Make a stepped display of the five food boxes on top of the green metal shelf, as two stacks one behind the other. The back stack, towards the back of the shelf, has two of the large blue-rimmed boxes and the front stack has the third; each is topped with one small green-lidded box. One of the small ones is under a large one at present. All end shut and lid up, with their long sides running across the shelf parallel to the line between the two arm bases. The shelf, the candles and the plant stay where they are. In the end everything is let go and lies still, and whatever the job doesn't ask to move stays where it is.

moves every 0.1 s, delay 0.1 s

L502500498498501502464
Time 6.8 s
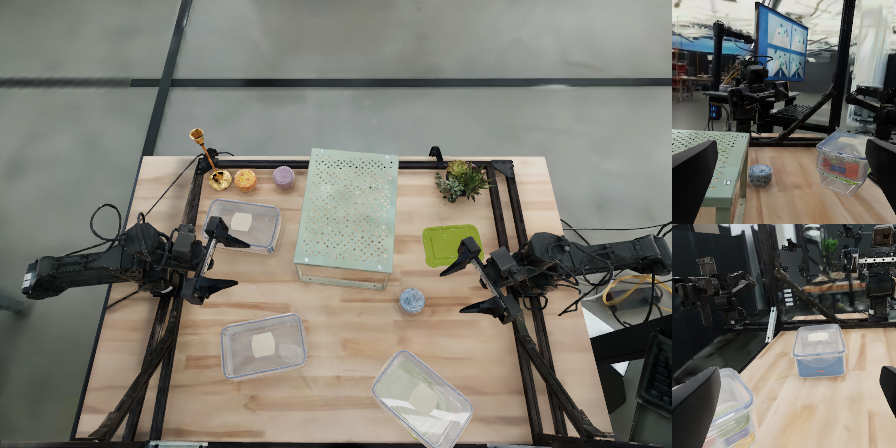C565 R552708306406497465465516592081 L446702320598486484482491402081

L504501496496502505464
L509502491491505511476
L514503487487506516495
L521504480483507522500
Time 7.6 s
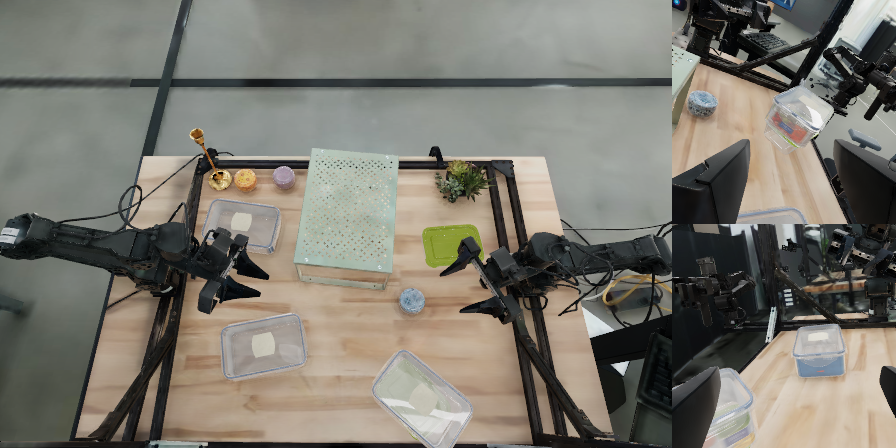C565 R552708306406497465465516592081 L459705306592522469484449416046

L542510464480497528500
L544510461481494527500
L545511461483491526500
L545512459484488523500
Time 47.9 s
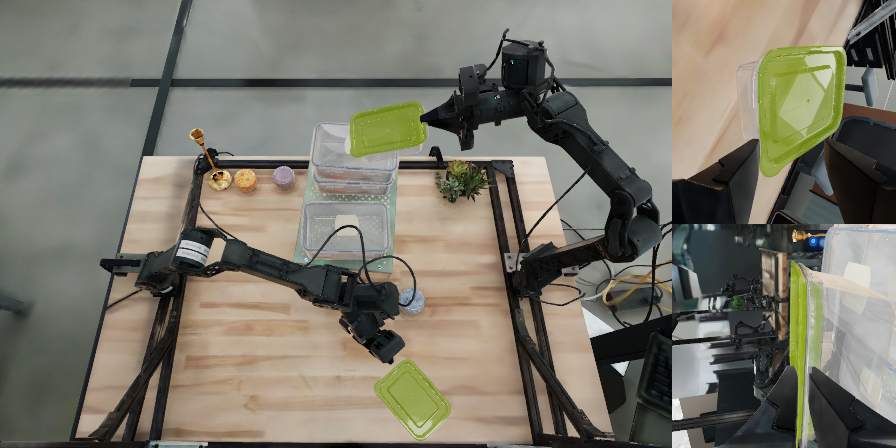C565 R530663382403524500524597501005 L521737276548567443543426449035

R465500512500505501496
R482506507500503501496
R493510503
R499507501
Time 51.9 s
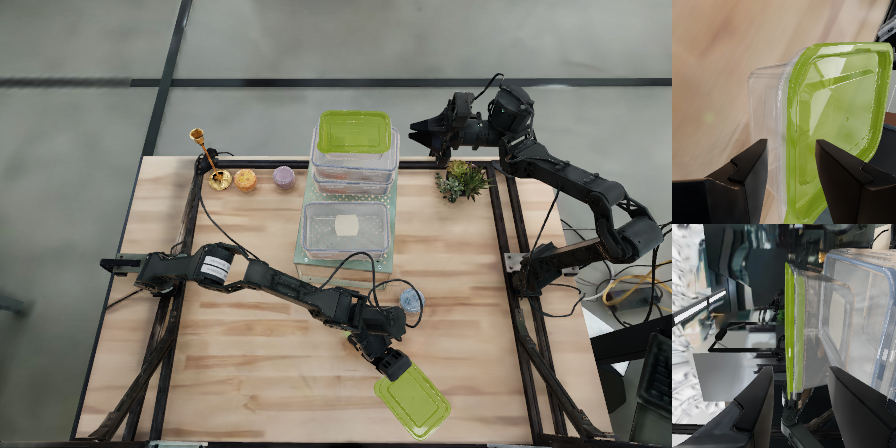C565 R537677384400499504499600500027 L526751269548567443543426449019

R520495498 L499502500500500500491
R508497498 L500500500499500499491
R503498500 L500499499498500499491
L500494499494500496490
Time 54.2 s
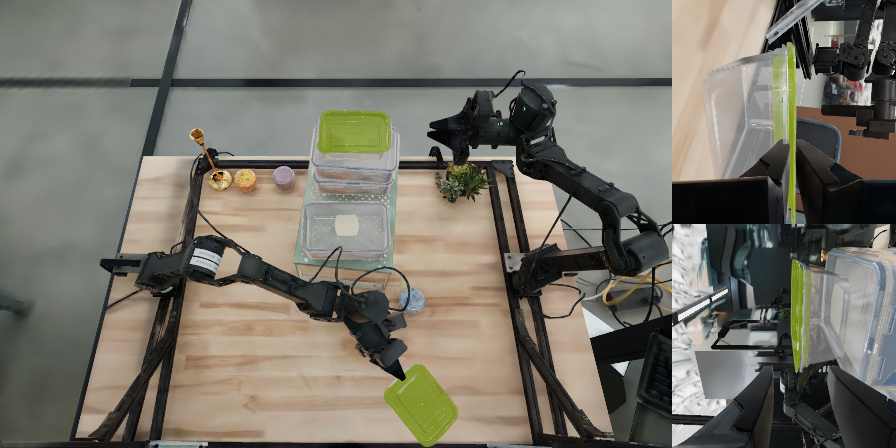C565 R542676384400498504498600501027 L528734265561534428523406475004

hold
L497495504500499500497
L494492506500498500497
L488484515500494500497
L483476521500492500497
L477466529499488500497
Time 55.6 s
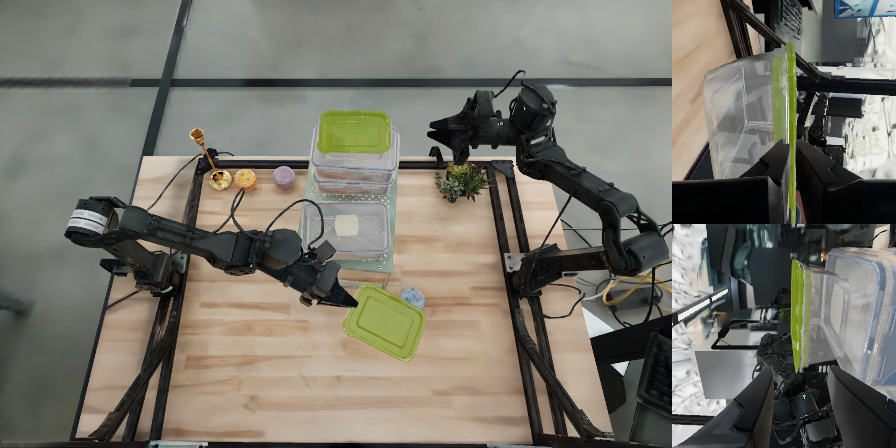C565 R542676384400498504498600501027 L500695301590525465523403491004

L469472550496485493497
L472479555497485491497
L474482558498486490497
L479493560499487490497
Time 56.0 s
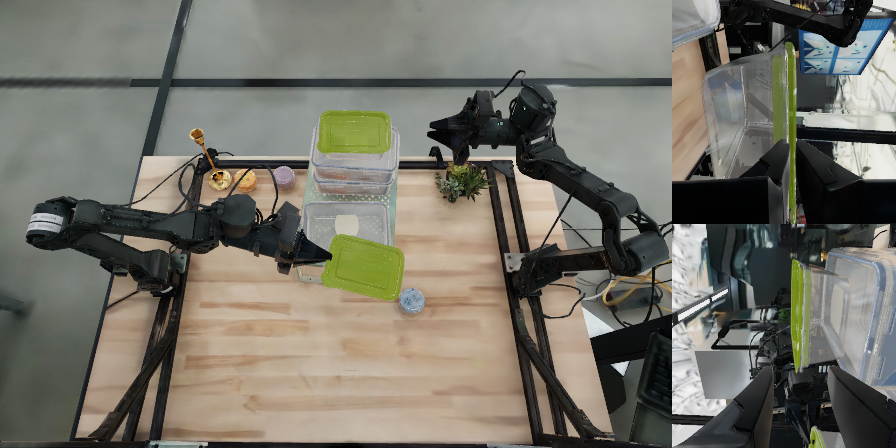C565 R542676384400498504498600501027 L489685323598512484512401499004

L482501560499488490497
L488513547499491492497
L492520535500493494497
L497523516500497498497
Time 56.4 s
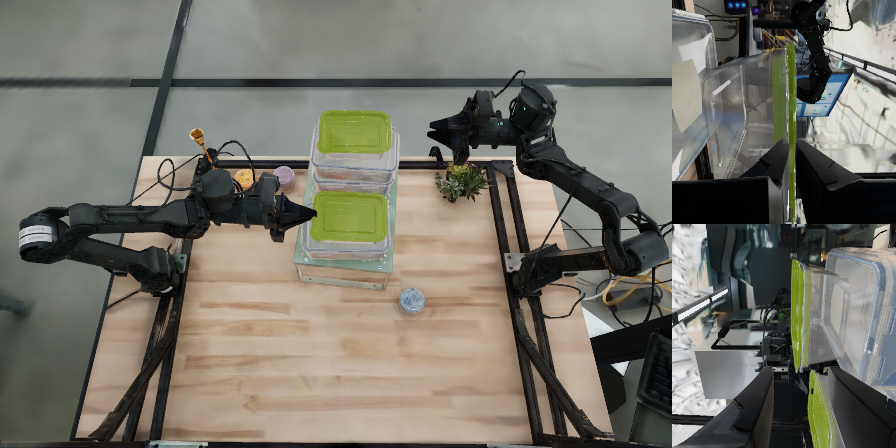C565 R542676384400498504498600501027 L483689342600500497500400501004

L499521507
L500515501
L500511500
L500506499
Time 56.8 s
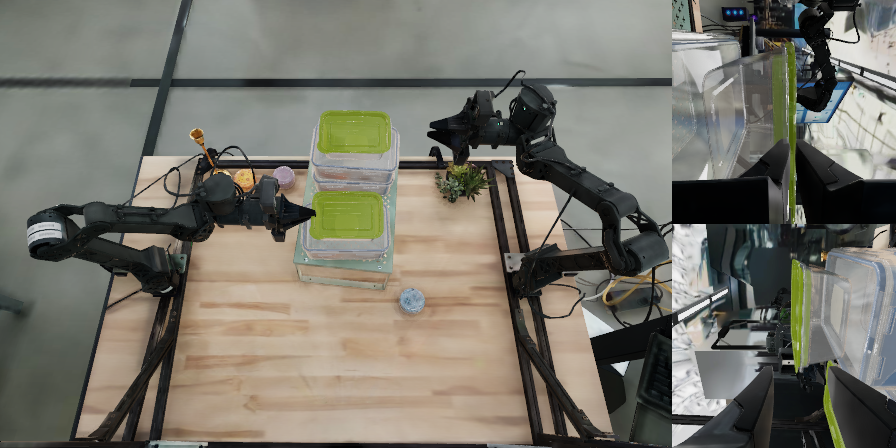C565 R542676384400498504498600501027 L483695344600500498500400500004

L500503500
L500503500
L500502500
L500503500
L500503500
L500503501
L500502500
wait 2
L500501500500500500524
L500501500500500500524
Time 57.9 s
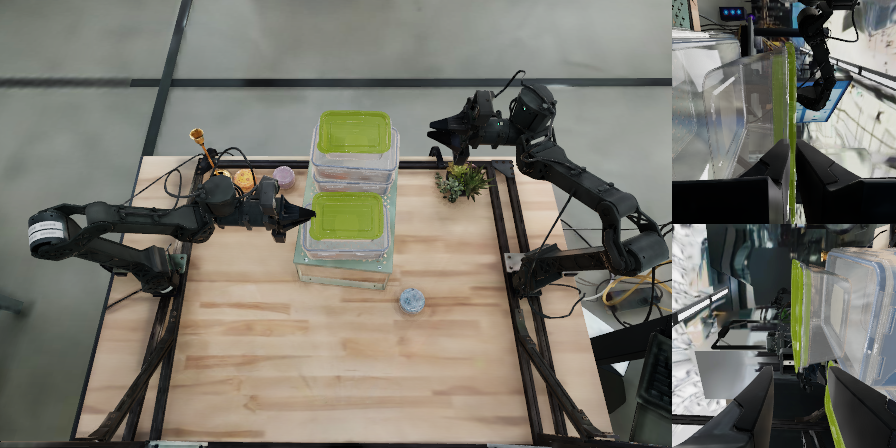C565 R542676384400498504498600501027 L482695344600499498499400500008

L499501500500500500518
L499505500499500501505
L494505500
L490505500
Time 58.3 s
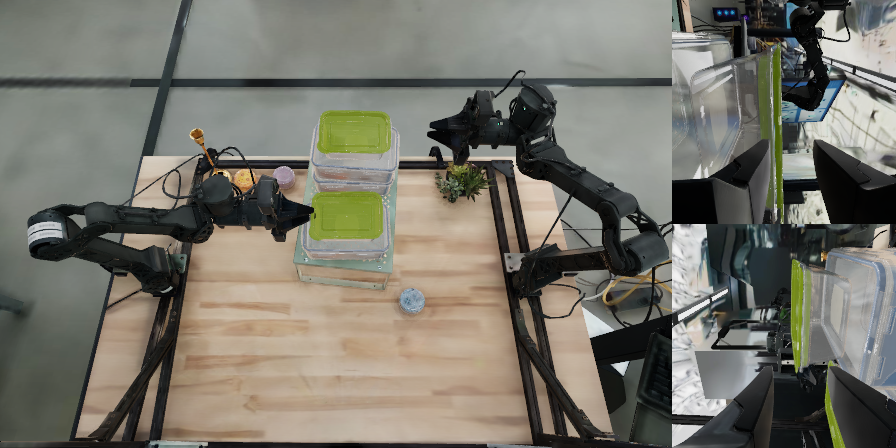C565 R542676384400498504498600501027 L482693344600496498496400500024

L477505501
L467503501
L461497501501501501500
L459491501
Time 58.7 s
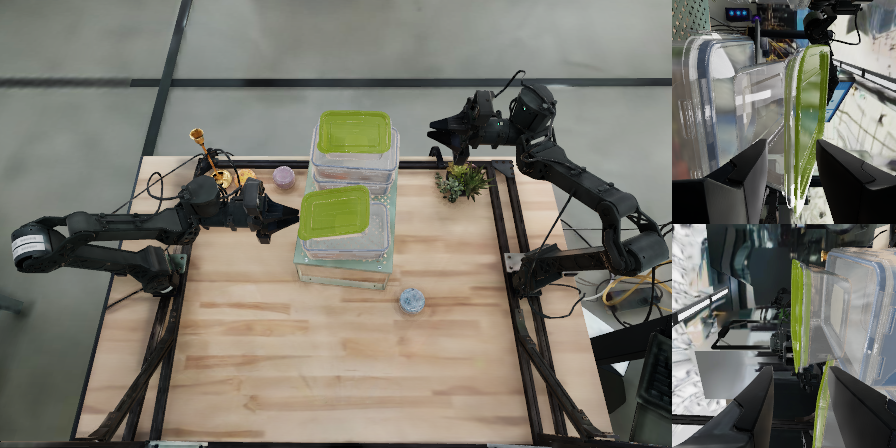C565 R542676384400498504498600501027 L472696344600501498501400502027

L469493501
L481495500
L492495500
L497497500
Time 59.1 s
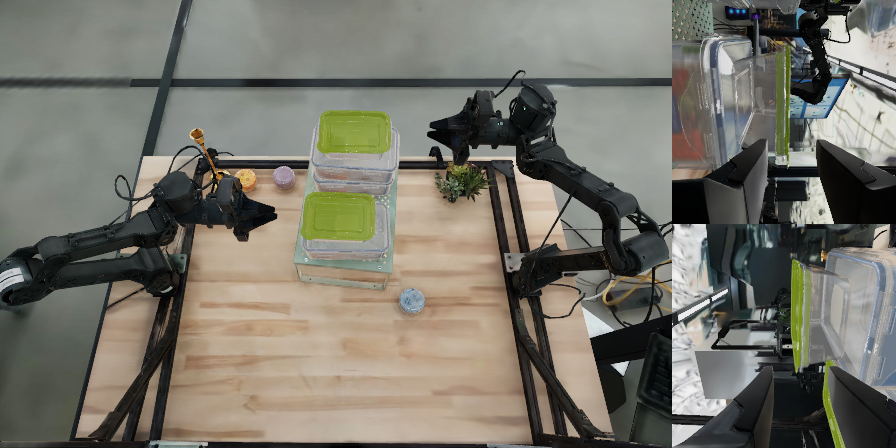C565 R542676384400498504498600501027 L461695345600501498501400502027

L499497499
L499496499
L500497499
L500497500
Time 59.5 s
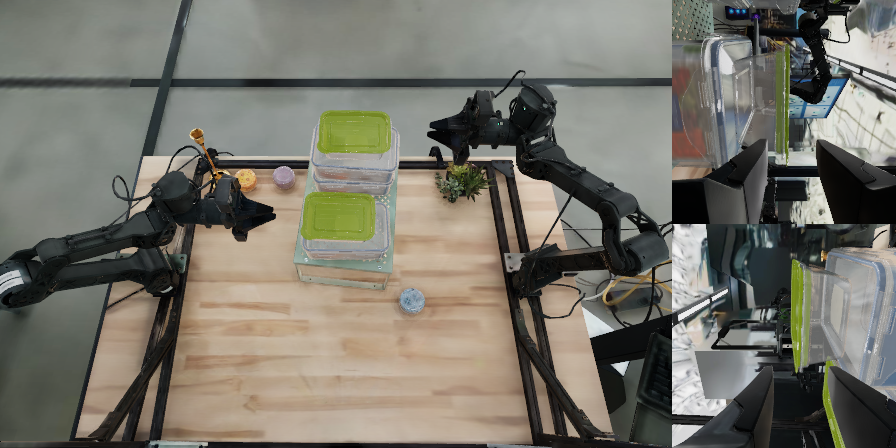C565 R542676384400498504498600501027 L461694345600501497501400502027

L500497500
hold
hold
hold
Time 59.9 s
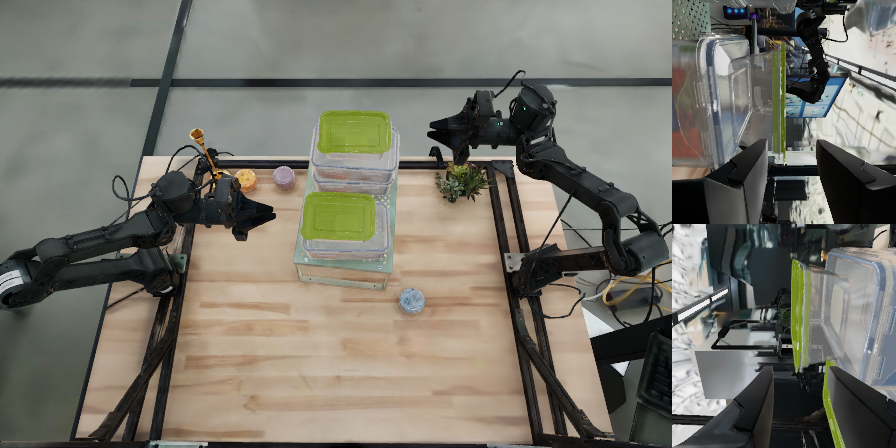C565 R542676384400498504498600501027 L461694345600500497500400501027

hold
hold
hold
hold
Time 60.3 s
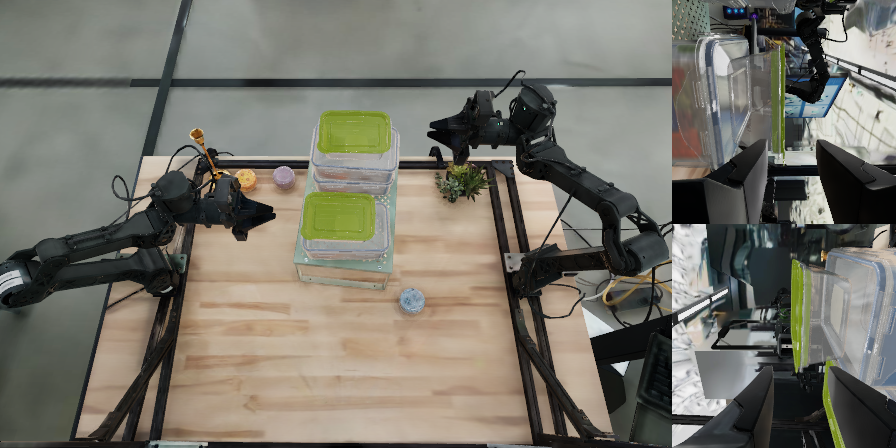C565 R542676384400498504498600501027 L461694345600500497500400501027

hold
hold
hold
hold
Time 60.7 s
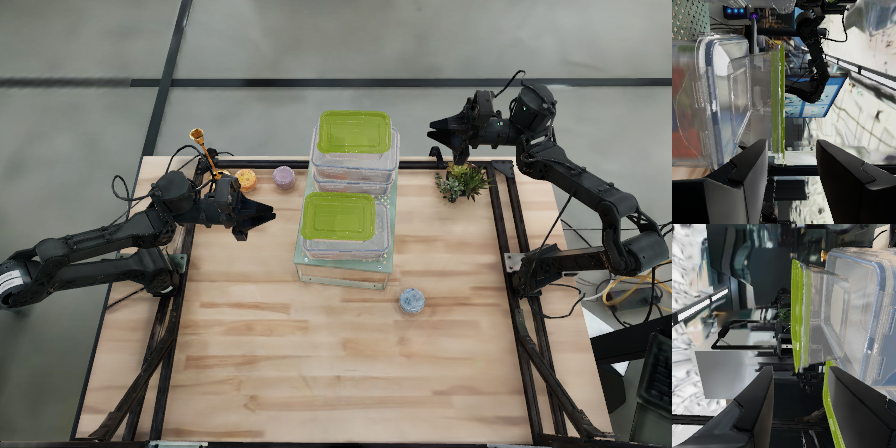C565 R542676384400498504498600501027 L461694345600500497500400501027

hold
hold
hold
hold
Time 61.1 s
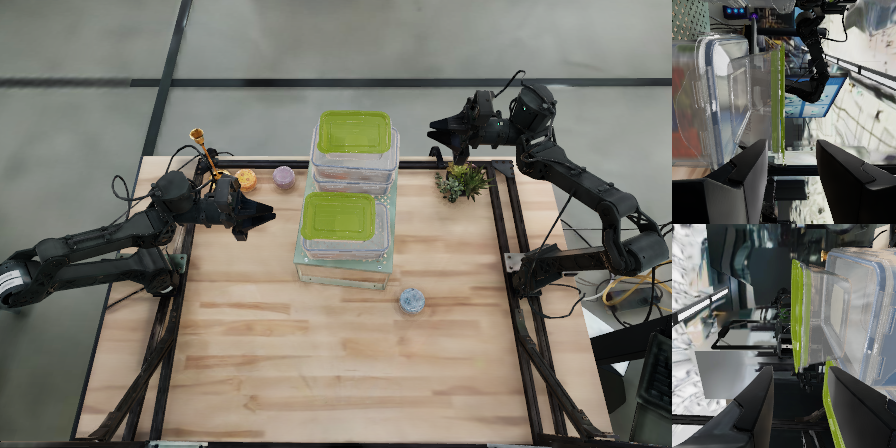C565 R542676384400498504498600501027 L461694345600500497500400501027

done
